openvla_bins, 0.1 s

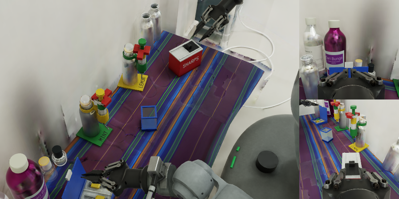R 173 -224 1387, -67 73 15, -59 -64 50, 33. L -171 202 1030, -93 3 37, 21 -76 61, 5. Camera 1068, 0 -62 -78

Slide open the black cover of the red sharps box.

129 128 129 128 128 127 84 128 128 128 128 128 128 13
